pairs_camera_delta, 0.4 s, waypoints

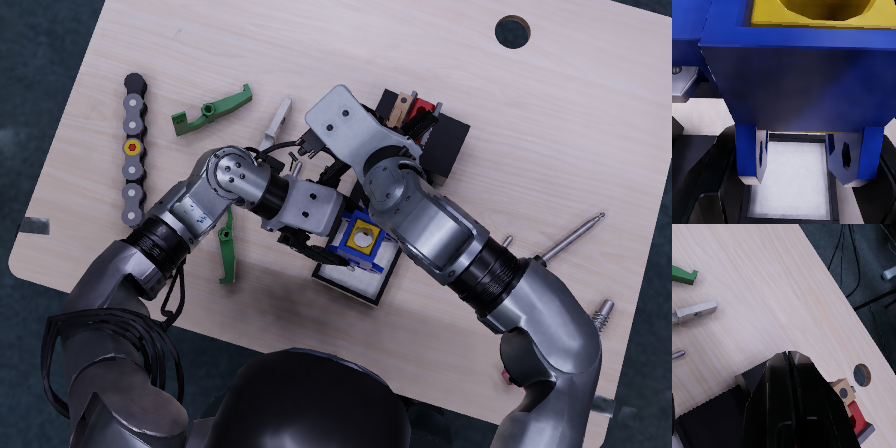R 27 -116 879, -22 -59 78, 74 -62 -26, 0. L 21 20 947, 80 44 42, -41 90 -15, 46. Camera 1082, 0 -17 -99

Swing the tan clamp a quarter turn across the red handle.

R: position x=+1 y=+1 z=+4 rotation rx=-0.1 ry=+0.4 rz=+0.3 | L: position x=+0 y=+0 z=+0 rotation rx=-0.4 ry=-0.5 rz=+0.0 grip=-44
